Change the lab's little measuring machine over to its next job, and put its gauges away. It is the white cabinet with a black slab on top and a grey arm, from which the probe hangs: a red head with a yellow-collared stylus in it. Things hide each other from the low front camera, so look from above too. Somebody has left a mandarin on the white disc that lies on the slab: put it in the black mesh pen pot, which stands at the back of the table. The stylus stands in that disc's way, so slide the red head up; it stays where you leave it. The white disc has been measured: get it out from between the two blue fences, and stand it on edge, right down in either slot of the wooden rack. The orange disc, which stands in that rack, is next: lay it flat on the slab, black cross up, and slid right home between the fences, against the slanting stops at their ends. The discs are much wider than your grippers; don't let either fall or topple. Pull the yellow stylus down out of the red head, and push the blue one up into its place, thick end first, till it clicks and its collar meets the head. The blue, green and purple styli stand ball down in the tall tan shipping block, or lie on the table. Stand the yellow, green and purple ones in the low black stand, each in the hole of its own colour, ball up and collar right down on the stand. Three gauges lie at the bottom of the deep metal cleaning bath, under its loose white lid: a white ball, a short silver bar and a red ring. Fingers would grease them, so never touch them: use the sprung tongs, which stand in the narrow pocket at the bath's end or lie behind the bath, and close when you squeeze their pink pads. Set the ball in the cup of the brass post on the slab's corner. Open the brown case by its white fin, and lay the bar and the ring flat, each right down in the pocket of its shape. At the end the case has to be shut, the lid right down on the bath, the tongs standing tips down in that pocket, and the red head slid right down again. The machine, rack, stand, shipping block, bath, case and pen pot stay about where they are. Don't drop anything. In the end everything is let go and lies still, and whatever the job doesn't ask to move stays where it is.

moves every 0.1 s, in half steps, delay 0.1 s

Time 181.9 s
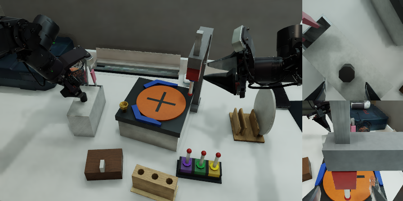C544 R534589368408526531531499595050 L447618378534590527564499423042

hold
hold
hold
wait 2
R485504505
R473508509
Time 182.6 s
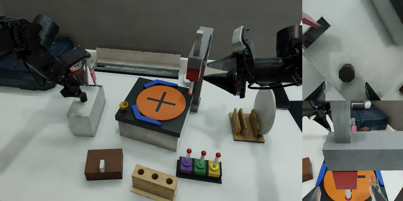C544 R533590368408526530531499595050 L447618378534590527564499423042

R470510512
R486504511
R492502510
R490504510
R485506509
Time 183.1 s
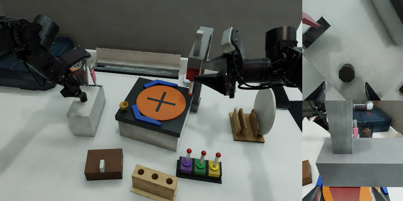C544 R528591369408525529530499596050 L447618378534590527564499423042

R487504508
R489504508
R490502510
R493502507
R499500506
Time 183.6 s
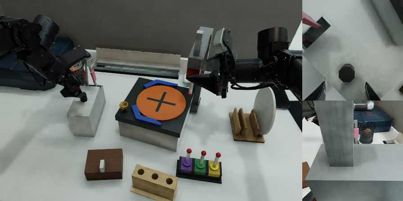C544 R525592370408525529529499596050 L447618378534590527564499423042

R503502506
R503502504
R503502506
R503502504
R503502504
R503502504
R503500504
R503500504
R503498504
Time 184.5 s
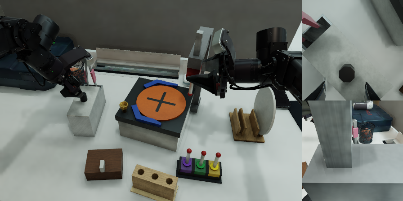C544 R524592371408526529530499595050 L447618378534590527564499423042

hold
hold
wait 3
R502498502502502500460
R500498500502502500460
R500498500500500500463
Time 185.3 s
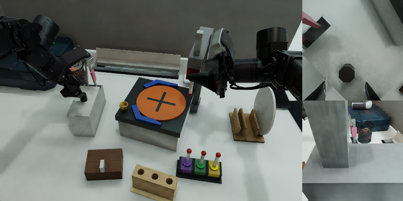C544 R525592371408526530531499595027 L447618378534590527564499423042

R502500500500500500473
R502500500500500500473
R500498500500500500473
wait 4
R502518500
R502538502
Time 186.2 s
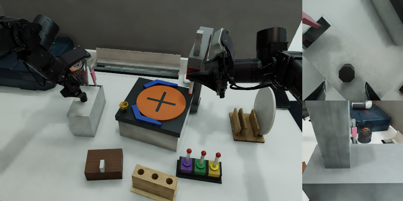C544 R525592371408526530531499595027 L447618378534590527564499423042

R500554502
R500570502
R500574502
R502576502
R502560502
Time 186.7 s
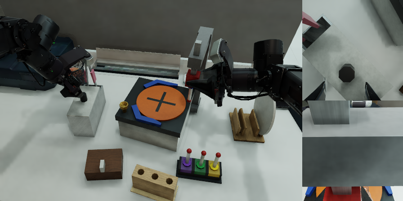C544 R525601371408524531531499595027 L447618378534590527564499423042

R502556502
R502556502
R500560502
R500552502
R502542502
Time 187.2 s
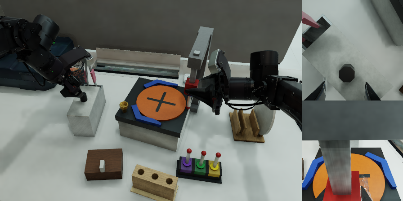C544 R525606371408524530531499595027 L447618378534590527564499423042

R502536502
R502520500
R502504500
R500508500
R502510500
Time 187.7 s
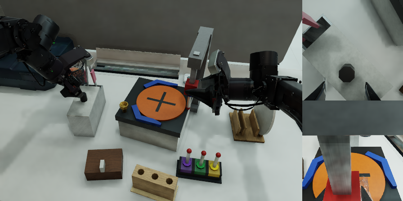C544 R525606371408525530531499595027 L447618378534590527564499423042

R502510500
R500510500
R500510500
R502510500
R502510500
R500510500
R500510500
R502510500
R502510500
R500510500
R502510500
R502510500
R500510500
R500510500
R502510500
R502510500
R502510500
R500510500
R502510500
R502510500
R500510500
R500510500
R502510500
R502510500500500498523 L505514505
R500510500500500498523 L510530508
R513504495498500500519 L514542512
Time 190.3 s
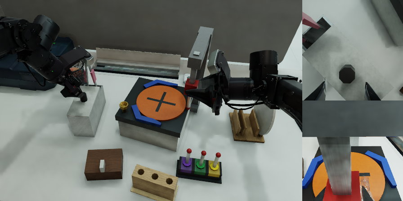C544 R525606371408526530531499595046 L448620379534590527564499423042

R525498491 L515544514
R532494486 L510526510
R534490484 L503510508
R533494461495502497500 L499502504
R533500437489504494500 L496502503
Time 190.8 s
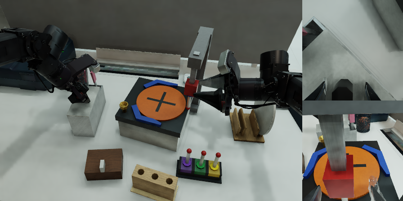C544 R532605368409527532533501594048 L451625380535590527563499422042

R523506447489504494500 L496502503
R497526452493504493500 L498502502
R472542448496502491500 L498502502
R464540448498502490500 L496502503
R458532451504496497500 L496502503
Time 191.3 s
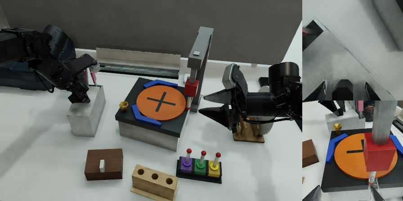C544 R531610355412534532535503594048 L451625380535590527563499422042

R452530452509492504500
R448526453510488508500
R450518448510486512500
R458512447508486513500
R465510452506488511500
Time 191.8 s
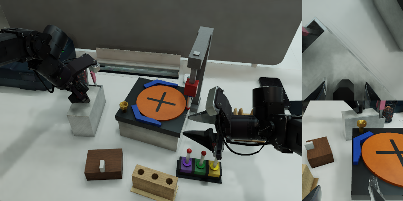C544 R520616343408528527528499596048 L450626381534590527563499423042

R470508461504490509500
R481504475501492508500
R485504476501494508500
R487504476501494506500
R485504476501494506500
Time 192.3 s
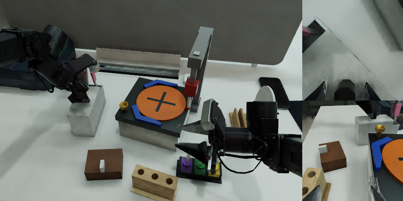C544 R516617337406523524524498597048 L450626381534590527564499423042

R488504478501494506500
R488506480499494506500
R488504480499494504500
R490504479501496504500
R490504481
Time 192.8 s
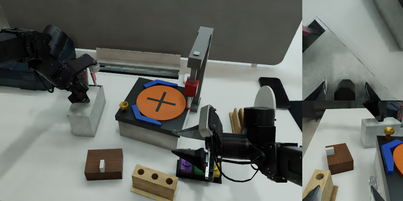C544 R514618334405521522522498598048 L450626381534590527564499423042

R494504489
R497502492
R499504494
R499504494
R499504494
R499504494
R499504494
R499504494
R499504494
R499504494
R499504494
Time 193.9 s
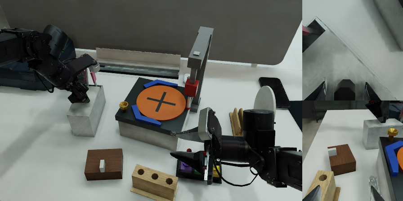C544 R513618332404520521521498598048 L450626381534590527564499423042

R499502496
hold
hold
L500500500500500500460
L500500500500500500460
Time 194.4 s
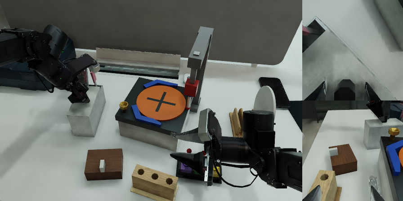C544 R513618332404520521521498598048 L450626381534590527564499423029

L500500500500500500471
L500500500500500500481
L500500500500500500481
L500500500500500500481
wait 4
L500490498
L498480498
L498470498
L498466500
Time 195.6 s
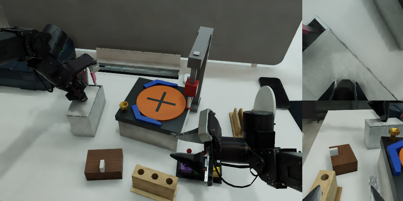C544 R513618332404520521521499598048 L450624380534590527564499423020

L472472491500502500490
L443478480498502502490
L439478479
L444482470498506498490
L446488461495508497490
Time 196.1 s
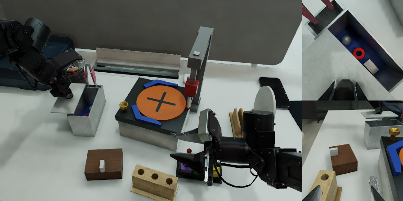C544 R513618332404520521521499598048 L438620378531591526565499424020

L441492456493508497490
L464490470498508498490
L478518482499508496490
L484544489501506494490
L481552495503504493490
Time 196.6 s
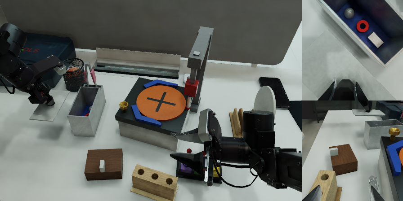C544 R513618332404520521521499598048 L427625371532593520563495423020

L486548521507502495490
L495548542511502494490
L499550549511500494490
L500532535507500495490
L501524526508500497490
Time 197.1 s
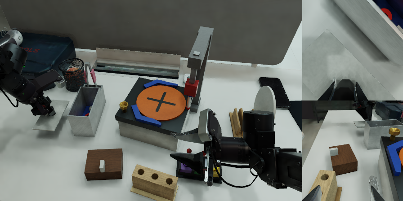C544 R513618332404520521521499598048 L424637376533592524564497423020

L504524522505500495490
L502528520505500495490
L503522516
L504514511
L507510507
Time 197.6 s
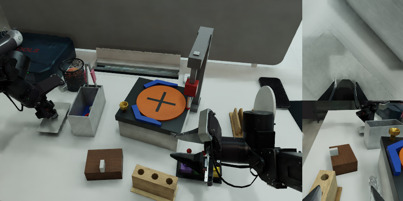C544 R513618332404520521521499598048 L422645381532591527565499424020

L509512502
L509510502
L509510502
L509508502
L509508502
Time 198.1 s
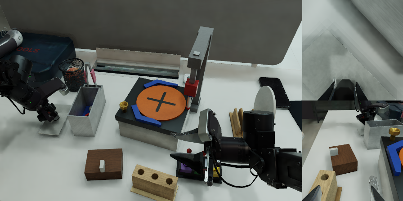C544 R513618332404520521521499598048 L422648381532591527565500424020

L508504501
L506504499
L506504499
L506502499
L506504499
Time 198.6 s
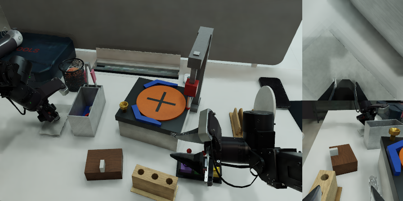C544 R513618332404520521521498598048 L423648381533590528565499424020

L506504499
L506502499
L506502499
L506504499
L506504499
L506504499
L506504499
L506504499
L506502499500502500521
L504502499500502500521
L502502500500500500517
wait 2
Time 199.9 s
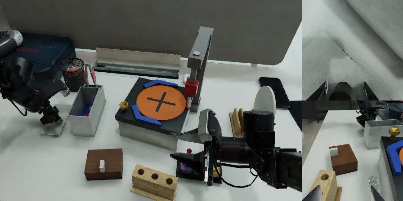C544 R513618332404520521521498598048 L424649381534590527564499423039

L500496500
hold
L490472492
L483446483
L494430454506488501500
L510426435515478503500
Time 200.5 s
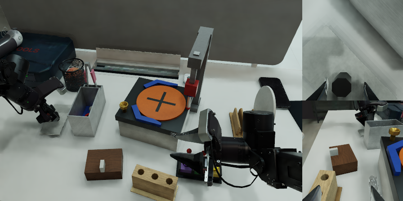C544 R513618332404520521521498598048 L421642377533590529566500425039

L526434420519468505500
L532436423523464504500
L534432422526460499496
L535428426528460497500
L537428428528458495500
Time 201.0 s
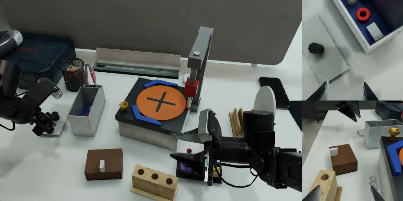C544 R513618332404520521521498598048 L430626357522583552582514444037

L540428430527458491500
L537444438523462490500
L533456447520466488500
L523470459517470491500
L530476462521470490495
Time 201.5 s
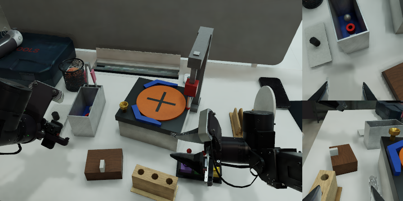C544 R513618332404520521521498598049 L442613342515570570593515466036

L540482462526470487495
L527488473521476490500
L529494478524474487500
L540504476530474486500
L533506482524478487500
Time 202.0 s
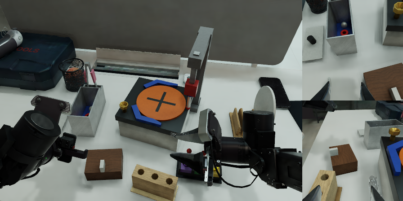C544 R513618332404520521521498598049 L453614334508557582598512482032

L532510488526478485500
L540520484532478484500
L539524483530482486500
L536522487530482486500
L535522490528482487500
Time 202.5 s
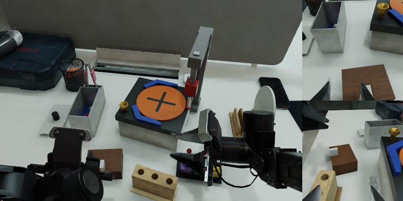C544 R513618332404520521521498598048 L462621329502541591600506495032

L531524490524486489500
L523514494523488490500
L516500497519490490500
L507500505513494494500
L502504510512496498500
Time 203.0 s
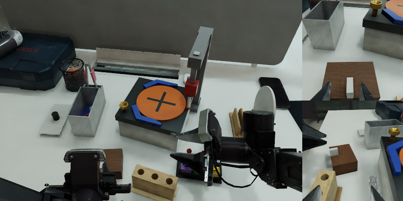C544 R513618332404520521521498598048 L468627327499531595600500501032

L500508510510496500500
L498506509509496502500
L498502509509496502500
L498502509509498502500
L498502509509498502500
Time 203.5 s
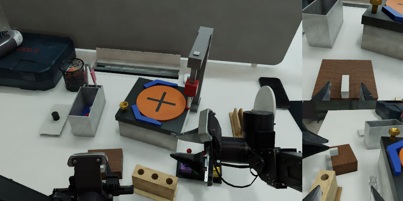C544 R513618332404520521521498598048 L469631328498530596600498502032

L498500509509498502500
L497496507507496503500
L495490505507496503500
L494488503507498503500
L494488503507498503500
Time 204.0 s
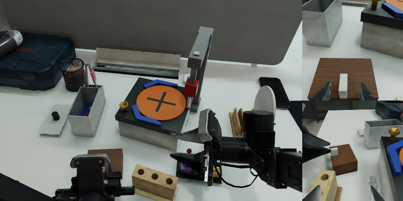C544 R513618332404520521521498598049 L470633328499529596600499502032

L494488503507496503500
L494488503507496503500
L494488503507498503500
L494488503507498503500
L494488503506498501500
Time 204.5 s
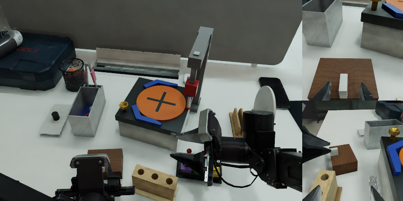C544 R513618332404520521521498598049 L469633328498529596600499502032

L494488503506498501500
L494488503507498503500
L494488503507496503500
L494488503507496503500
L494488503507498503500
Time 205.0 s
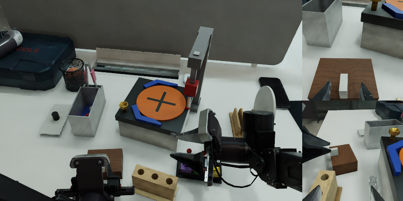C544 R513618332404520521521498598049 L469633328498529596600499502032

L494490503507498503500
L494490503507498503500
L494488503507496503500
L494488503507496503500
L494488503505498503500
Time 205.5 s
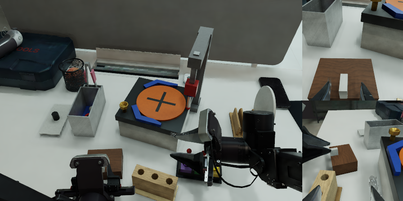C544 R513618332404520521521498598049 L469633328498529596600499502032

L494488503505498503500
L494490503506498501500
L494490503506498501500
L494490503505498503500
L496488503505498503500
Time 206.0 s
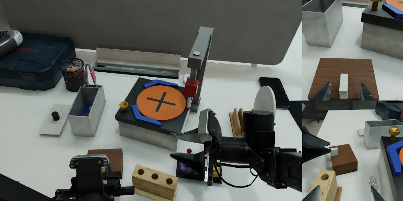C544 R513618332404520521521498598049 L469633328498528596600498502032

L494488503505498503500
L496498509506498501500
L496508513507498503500
L496510513505496503500
L498502509
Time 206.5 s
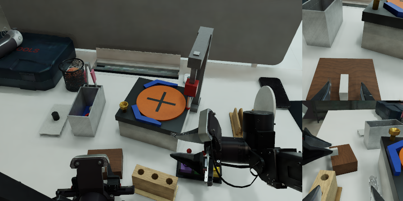C544 R513618332404520521521498598049 L469635330498528596600498503032

L495502507
L498504509
L496508509
L498508509
L498506509
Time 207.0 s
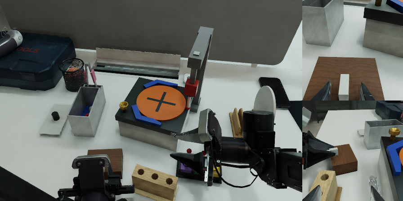C544 R513618332404520521521498598049 L469637331497527596600499503032

L497502505
L496498503
L498496502
L496496501
L496496501
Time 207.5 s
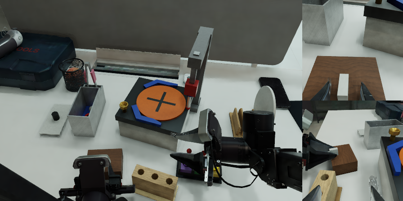C544 R513618332404520521521498598049 L469638332497527596600498503032

L496496501
L496496503
L496496503
L496496501
L496496501
L496496501
L496496501
L496496501
L496496501
L496496501
L496496503
L496496503
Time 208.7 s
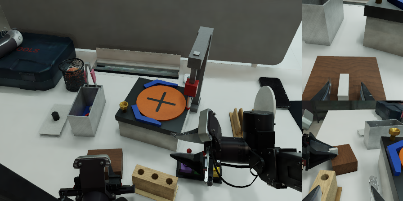C544 R513618332404520521521498598049 L469638332497527596600499503032

L498496500
L498496500
L498496500
L496496503
L496496503
L498496502
L498496500
L496496501
L496496501
L496496501
L496496503
L496496503
L498496500
L496496501
L496496501
L496496501
L496496501
L496496503
L496496503
L498496500
L498496500
L496496501
L496496503
L498496502
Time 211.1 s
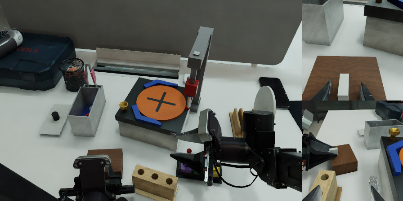C544 R513618332404520521521498598049 L469638332497527596600499503032

L498496500
L498496500
L498496500
L496496503
L496496503
L498494500
L498496500
L498496500
L498494502
L498494502
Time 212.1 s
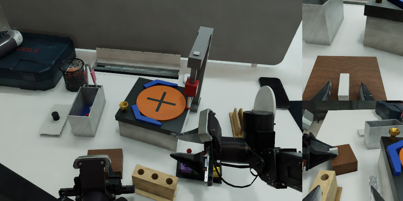C544 R513618332404520521521498598049 L469638332497527596600500503032

L498496502
L498496500
L498494500
L498494502
L498494502502498502468
L498496502504500499468
L498496500504500499482
L498496500502498500491
L498496500502498500491
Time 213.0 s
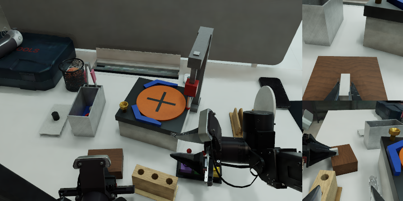C544 R513618332404520521521498598049 L469638332497527596600500503010

L498496500502498502491
L498496502
L498496502
L498496502
L498496500
L498496500
L498496500
L498496502
L498496502
L498496502
L498496500
L498496500
L498496500
L498496502
L498496502
L498496500
L498496500
L498496502
L498496502
L498496500
L498496500
L498496502
L498496502
L498496500
L498496500
L498496502
L495492507486500503491
L494486511470500502491
L492486512458500502491
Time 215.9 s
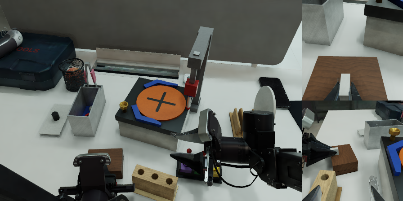C544 R513618332404520521521498598049 L469637333498535594600499503010

L492488512458500504491
L490490512458500504491
L490490512456500502491
L492492514454502502491
L492494514454502502491
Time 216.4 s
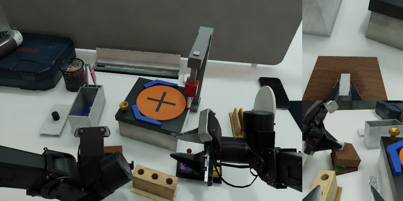C544 R513618332404520521521498598049 L468634337497564577600499505010

L494494513453504501491
L494496511453504501491
L494498511453504501491
L494498513453502501491
L496500513453502501491
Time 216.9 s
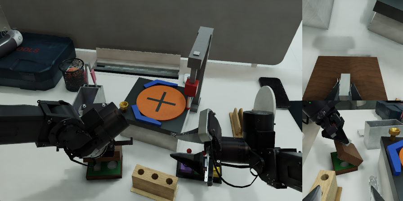C544 R513618332404520521521498598049 L468632342499585553600498505010

L496500511453504501491
L496502511453504499491
L496504511453504499491
L496504509455504498491
L495504507461504499491
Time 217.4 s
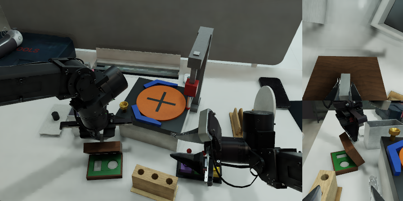C544 R513618332404520521521498598049 L467632348501598517600498507010

L496504503467504500491
L496504501472504501491
L494504501474502501491
L494504501474502501491
L492504501474502501491
